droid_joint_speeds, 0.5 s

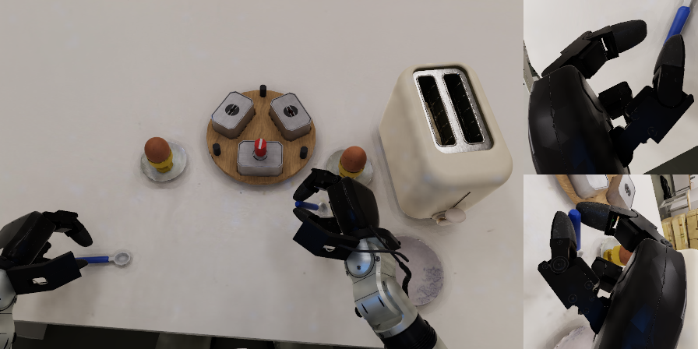R joints -4 -32 28 -27 -13 40 -3, 303 -54 78, 20 70 -68, 95 2 30, 10, tips 6 78 128, 5 95 124, -40 44 61. L joints 28 48 22 -7 10 -4 -27, 215 289 46, 4 -50 -86, -100 -5 -2, 20, tips -2 -72 130, -2 -98 132, -41 -42 56. Camera 50 -8 677, 45 3 -89, 6 -100 0

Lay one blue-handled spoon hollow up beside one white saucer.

[-0.39, -0.17, 0.41, 0.07, -0.33, 0.48, 0.25, 1.00, 0.000, 0.000, 0.000, 0.000, 0.000, 0.000, 0.000, 0.000, 0.000, 0.01, 0.03, 0.02, 0.07, 0.05, -0.03, 0.02, 0.70, 0.000, 0.000, 0.000, 0.000, -0.002, 0.001, 0.000, 0.000, 0.000]
